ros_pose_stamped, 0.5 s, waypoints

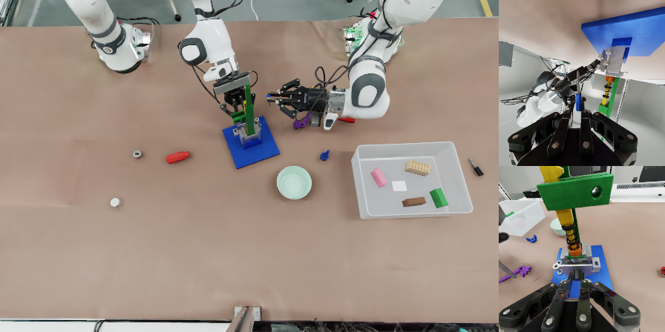R 342 -5 71, 65 29 -70, 35 -94 -7, 17. L 323 91 190, -15 -99 -5, 97 -13 -21, 12. Camera 871 50 1022, -35 -4 -94, 0 100 -4
right_pose: {position: {x: 0.3421, y: -0.0052, z: 0.0710}, orientation: {x: -0.910, y: -0.149, z: -0.373, w: 0.099}}
right_gripper: {position: 0.0169}
left_pose: {position: {x: 0.3230, y: 0.0910, z: 0.1904}, orientation: {x: 0.495, y: 0.530, z: -0.567, w: 0.390}}
left_gripper: {position: 0.0120}

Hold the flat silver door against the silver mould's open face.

right_pose: {position: {x: 0.3549, y: 0.0005, z: 0.0708}, orientation: {x: -0.908, y: -0.162, z: -0.378, w: 0.080}}
right_gripper: {position: 0.0002}
left_gripper: {position: 0.0000}
